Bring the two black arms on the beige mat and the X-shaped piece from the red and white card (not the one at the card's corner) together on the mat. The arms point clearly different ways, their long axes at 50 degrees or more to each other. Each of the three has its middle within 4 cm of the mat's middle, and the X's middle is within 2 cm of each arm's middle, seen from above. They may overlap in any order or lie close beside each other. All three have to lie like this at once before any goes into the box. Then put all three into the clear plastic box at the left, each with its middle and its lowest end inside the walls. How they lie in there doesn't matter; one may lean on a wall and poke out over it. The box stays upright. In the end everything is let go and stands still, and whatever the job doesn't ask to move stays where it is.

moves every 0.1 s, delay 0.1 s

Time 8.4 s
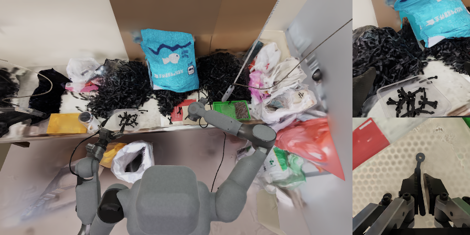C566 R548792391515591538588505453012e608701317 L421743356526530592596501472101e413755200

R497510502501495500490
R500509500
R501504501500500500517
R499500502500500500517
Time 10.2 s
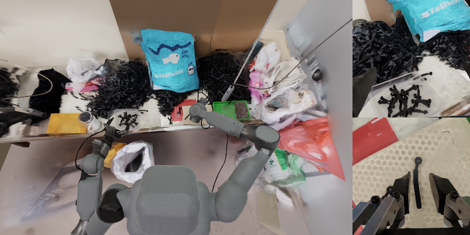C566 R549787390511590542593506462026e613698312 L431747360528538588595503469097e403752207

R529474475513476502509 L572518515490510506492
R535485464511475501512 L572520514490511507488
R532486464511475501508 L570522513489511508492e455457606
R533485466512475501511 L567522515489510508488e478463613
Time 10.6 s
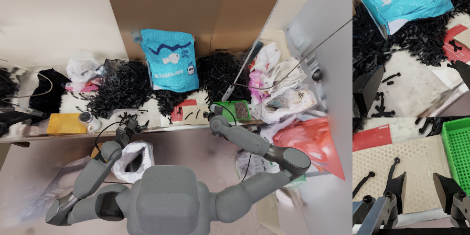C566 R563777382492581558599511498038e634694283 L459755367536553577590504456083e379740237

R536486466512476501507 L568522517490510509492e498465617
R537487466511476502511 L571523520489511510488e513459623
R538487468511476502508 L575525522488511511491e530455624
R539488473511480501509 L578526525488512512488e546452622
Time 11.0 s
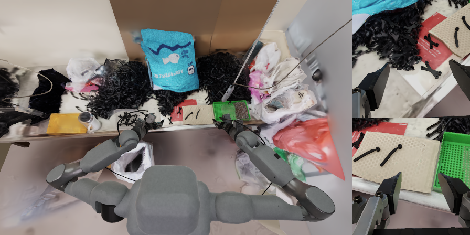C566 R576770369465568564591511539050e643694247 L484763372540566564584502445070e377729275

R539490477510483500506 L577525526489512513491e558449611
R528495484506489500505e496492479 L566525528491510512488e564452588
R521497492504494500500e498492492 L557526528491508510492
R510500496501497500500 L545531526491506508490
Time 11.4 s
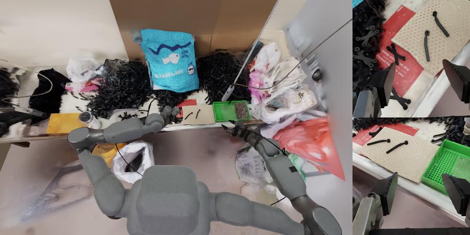C566 R587766362449559562579505561058e641693230 L515773381540581544573501432057e397713314

R508502499 L538531525493506506493
R503501500 L521526520495503505494e539475522
R502500500 L510518516497501504500e528479514
R502500500 L503508509
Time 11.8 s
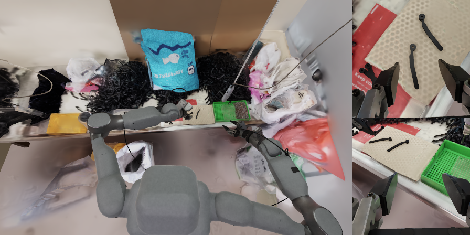C566 R589766361448559561578505562059e641692230 L530785388537587532568498426048e416703328

R502500500 L499503505
R502501500
hold
hold
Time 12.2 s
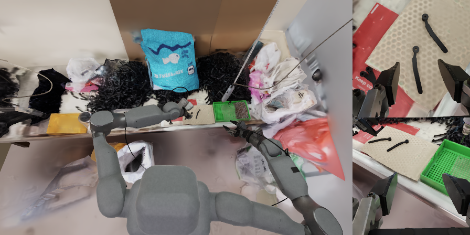C566 R589766362448559562579505562059e641692230 L530786390536588532567499426047e419701329

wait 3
L500503501500500500494
L501507501500500500494
L501514502500500500489e509490504
L502519501500500501489e512488505
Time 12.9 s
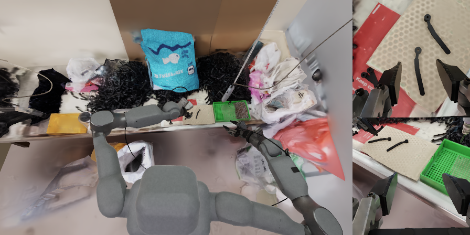C566 R589766362448559562579505561059e641692230 L530788390537587532568498427041e420701330

L498518503501500502491
L500515502500500500495
L499513500e508490503
L500512499e510485504
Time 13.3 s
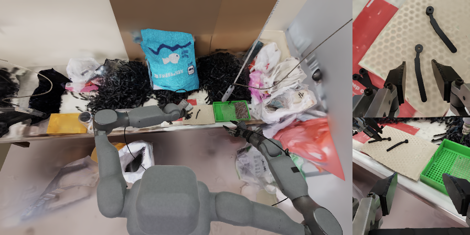C566 R589766362448559562579505561059e641692230 L531794391537588532568498427032e423699331

L498506501
L498503501
L499502500500500501494
L499502500500500501494e505493501
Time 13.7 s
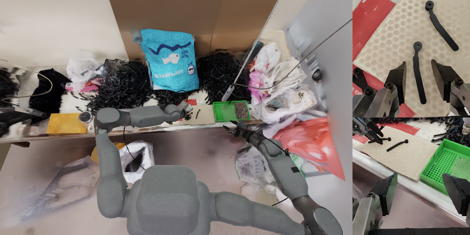C566 R589766362448559562579505561059e641692230 L531796391537588532568498426030e425696332

L499502499500500501489e504493501
L498502499500500501489
L500501499500500500489
L500501499500500500490
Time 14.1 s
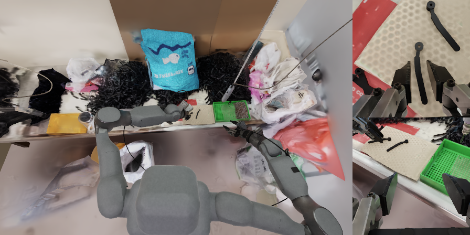C566 R589766362448559562579505561059e641692230 L531796391536588532568499427018e426694332

L500501499500500500491
L500501500500500500493
L500500500500500500494
L500500500500500500495
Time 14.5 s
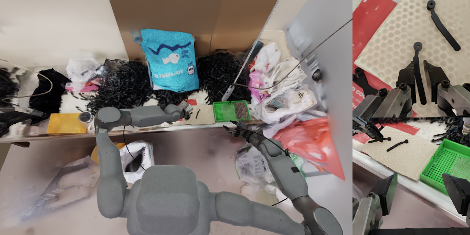C566 R589766362448559562579505561059e641692230 L531796391536588532568499427012e426694332

L500500500500500500495
L500500500500500500504
hold
hold
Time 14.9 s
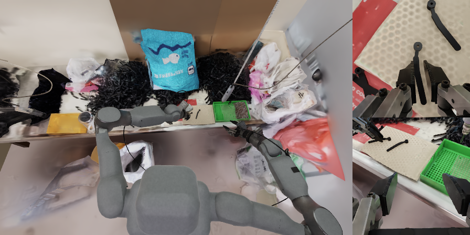C566 R589766362448559562579505561059e641692230 L531796391536588532568499427012e426694332

hold
L501493500500502500490
L501485500500505500490
L511479500500515500490
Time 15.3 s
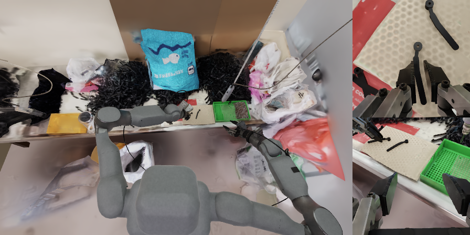C566 R589766362448559562579505561059e641692230 L531795391536588530566498425012e427692332

L520475502501524500490e516469502
L529483507502527500490e533474505
L534492510502528500490
L530502509501524501490
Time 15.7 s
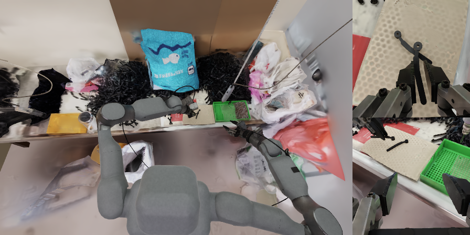C566 R589766362448559562579505561059e641692230 L542788389546588514534498406012e434684334

L524505511502519501490
L513509509501512500490
L504513507501507500490e510518502
L499513505501503500490e500518501
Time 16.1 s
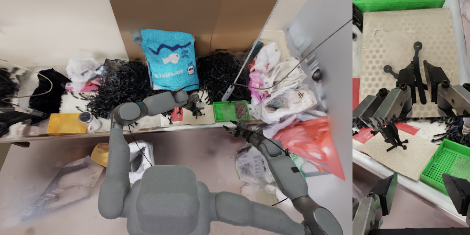C566 R589766362448559562579505561059e641692230 L551791390547588503509499400012e448686336

L502509501
L502503502500500499516
L500499503500500499516
L500498503500500500512
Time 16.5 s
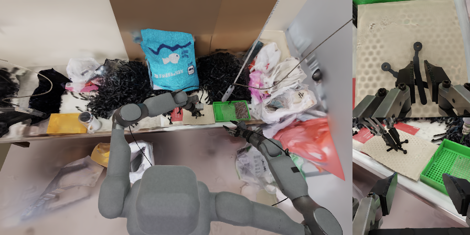C566 R589766362448559562579505561059e641692230 L551795390547588502507499400018e448690336

hold
L501499502
hold
hold
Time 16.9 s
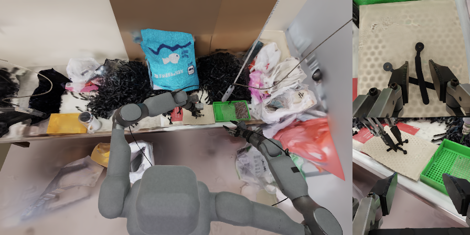C566 R589766362448559562579505561059e641692230 L551795391548588502507499400025e448690336

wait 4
L499491500
L499482500
L489475503501491499500
L478475506501483499500e461489497
L472487503499477500506
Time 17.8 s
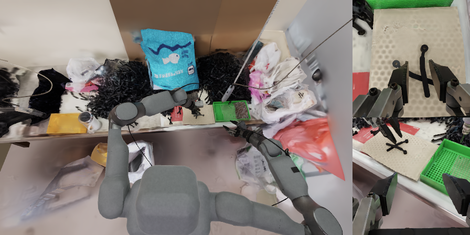C566 R589766362448559562579505561059e641692230 L548788393547588508517500401025e443687335

L475496501499472499506
L475502497499472499507
L474505496499472499500e476507495
L474503499499471499505e484502496
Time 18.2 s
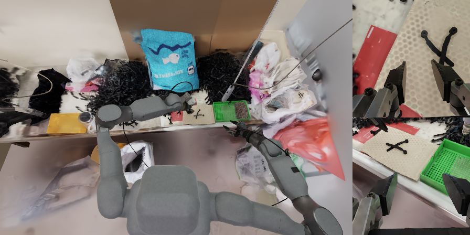C566 R589766362448559562579505561059e641692230 L534786397539588527557500418032e428690333

L472503501500471500500
L471503503500471500505
L472505501499471499500
L476503502499474499505
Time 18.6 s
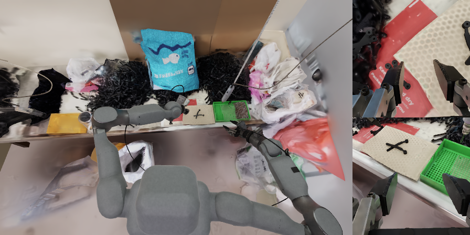C566 R589766362448559562579505561059e641692230 L521788399523588542587500451037e424693332

L479503501499478499500
L486502501500484500500
L493502499500490500500
L499500498500496499500
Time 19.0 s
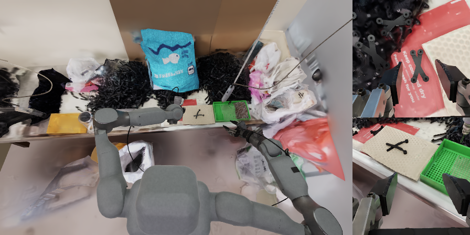C566 R589766362448559562579505561059e641692230 L512789399511588547598500479041e424696331

L499500499e498506499
Le498505499
hold
hold
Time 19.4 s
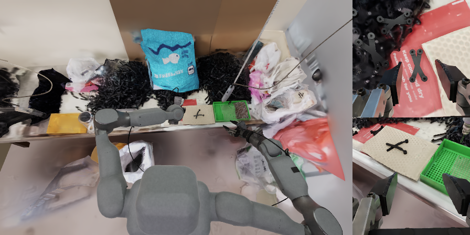C566 R589766362448559562579505561059e641692230 L512789399510588547598499481041e424698331

hold
L499505500
L500509501
L500516502500499500496
L500521504
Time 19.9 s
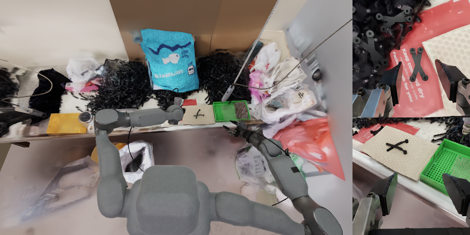C566 R589766362448559562579505561059e641692230 L512791399510588547598499481040e424699331

L501521502
L500518501e503517499
L500514501e501516498
L500512500
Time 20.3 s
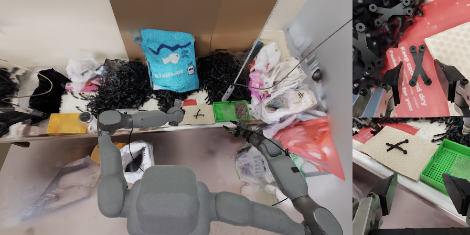C566 R589766362448559562579505561059e641692230 L512798400510587548598499481038e425704331

L500509499
L500504500
L501502501500500500494
L501501501500500500494
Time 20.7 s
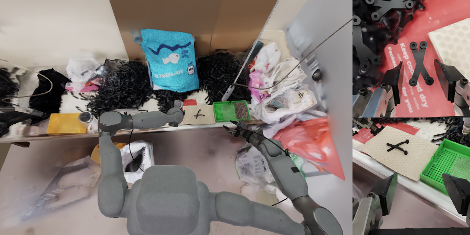C566 R589766362448559562579505561059e641692230 L512800400510588547598499482037e426706331

L500501500500500500489
L500501500500500500489
L500501500500500500489
L500500500500500500489
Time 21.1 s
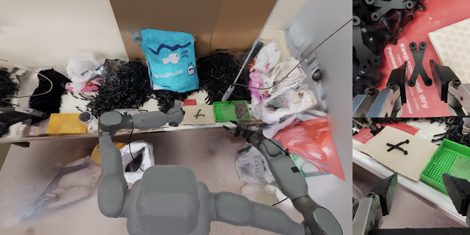C566 R589766362448559562579505561059e641692230 L512800400510588547598499482028e426706331

L500500500500500500494
L500501500500500500494
L500500500500500500494
L500500500500500500504
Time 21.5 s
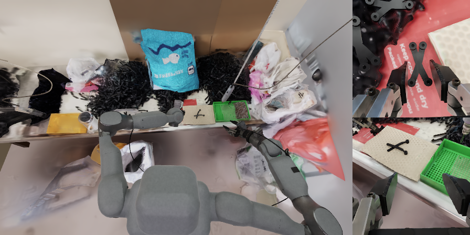C566 R589766362448559562579505561059e641692230 L512800400510588547598499482027e426706331

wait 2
L500493500500501500490
L501485500
L506469499500503500490
L510457498500505500490
L534466492501507500490e512498503
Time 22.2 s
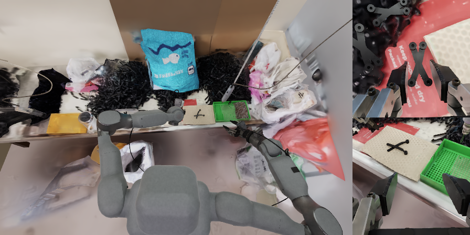C566 R589766362448559562579505561059e641692230 L513794399511588546598499478027e426704332

L556482485501508499490e531513506
L565497478499509498490
L555499483500507500490
L539500491500505500490
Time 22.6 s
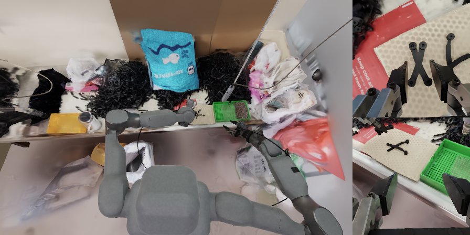C566 R589766362448559562579505561059e641692230 L534787394516588545595499467027e436705334

L532503492500504500490e523514500
L516509498e512517498
L508514497499501499490
L502513500
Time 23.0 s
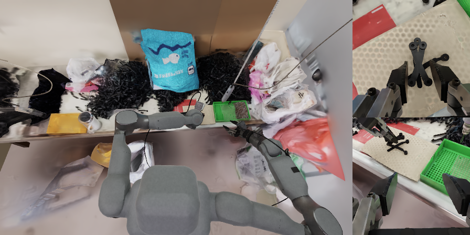C566 R589766362448559562579505561059e641692230 L545789391519588544593499463027e445709334

L499510501
L498505501500500501514
L500501500500500500511
L501499501501500500507
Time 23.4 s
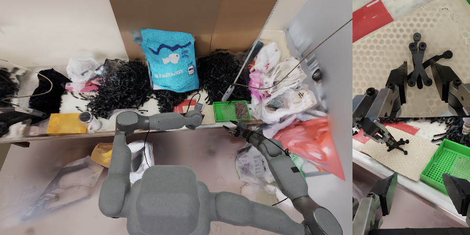C566 R589766362448559562579505561059e641692230 L545793391519588544593499462032e445711334

hold
hold
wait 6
L500491500
L500482500
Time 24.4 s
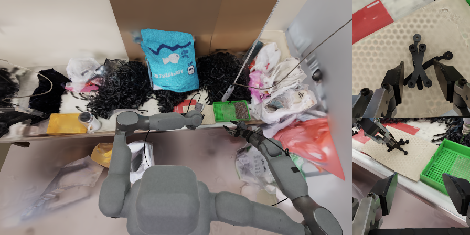C566 R589766362448559562579505561059e641692230 L545793391518588544593499462036e445710334

L501480500500500499506
L500484501500500500506
L498493500499500500505
L500497500
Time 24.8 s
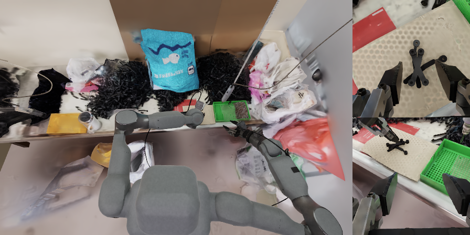C566 R589766362448559562579505561059e641692230 L545787392519588544593499463041e445708334

hold
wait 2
L499504500
L499508500500501500500
L498513500
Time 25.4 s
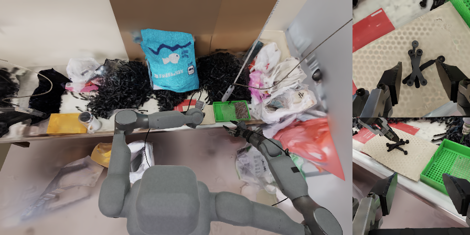C566 R589766362448559562579505561059e641692230 L546787391520588544592498462042e445708334

L497518501500501501500
L497517501
L498514501
L499508501
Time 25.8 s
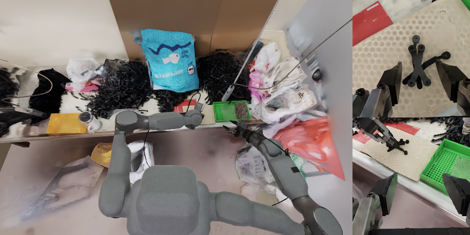C566 R589766362448559562579505561059e641692230 L545792391520588544592499461042e445710334

L500505501
L500502501500500500494
L500502500500500500494
L500501500500500500489
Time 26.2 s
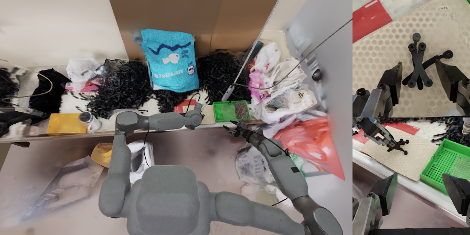C566 R589766362448559562579505561059e641692230 L545794391520588543592499461040e445711334

L500501501500500500489
L500501501500500500489
L499501501500500500489
L499501500500500500489
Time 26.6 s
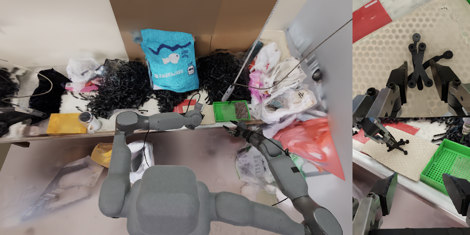C566 R589766362448559562579505561059e641692230 L545794392520588543592499461028e445711334

L500501500500500500489
L500500500500500500494
L499500500500500500494
L500500500500500500494
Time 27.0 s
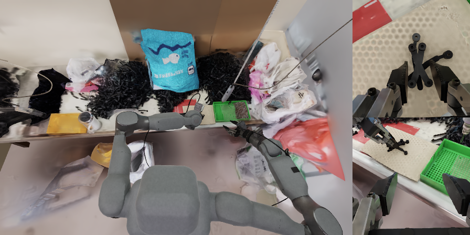C566 R589766362448559562579505561059e641692230 L545794392520588543592499461027e445711334

L500500500500500500504
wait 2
L500492500500500500490
L499484500
L491470499
L482461499
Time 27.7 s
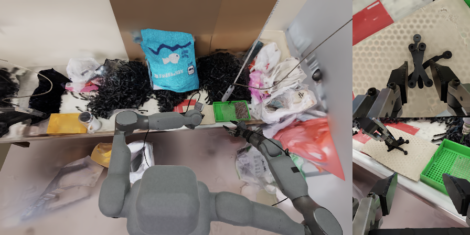C566 R589766362448559562579505561059e641692230 L544790391519588543592499461027e442709334

L459471497
L441485494
L431497492e433500482
L434498490e435500476
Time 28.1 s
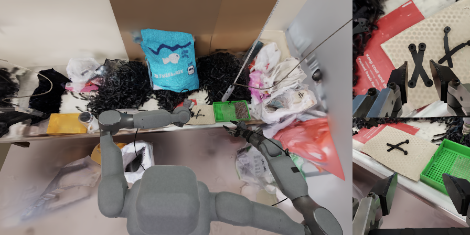C566 R589766362448559562579505561059e641692230 L525781390519588544592499461027e424704330

L435499489
L434499490
L432500490
L432499491
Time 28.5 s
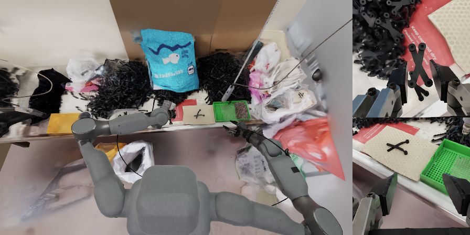C566 R589766362448559562579505561059e641692230 L497781387520588543592499461027e399702317

L433499491
L432498492
L432499492
L431499493
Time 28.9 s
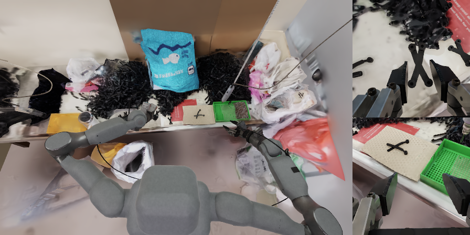C566 R589766362448559562579505561059e641692230 L468781383520588543592499460027e379699298

L431499492e470487446
L431499493e476488447
L438506494
L444513496
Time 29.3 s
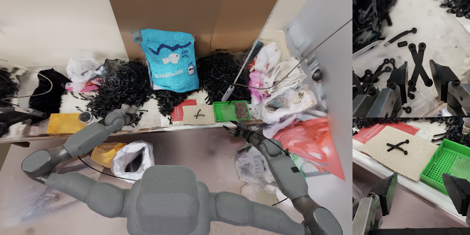C566 R589766362448559562579505561059e641692230 L441781379521588543591499460027e368695277

L467521497
L485528499
L498525498
L498520499
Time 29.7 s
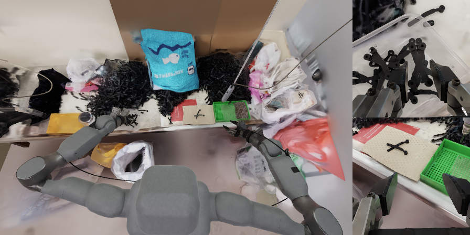C566 R589766362448559562579505561059e641692230 L429790378520588544592499461027e366696270

L499510500500500500514
L500503500500500500509
L501500501500500500505
hold
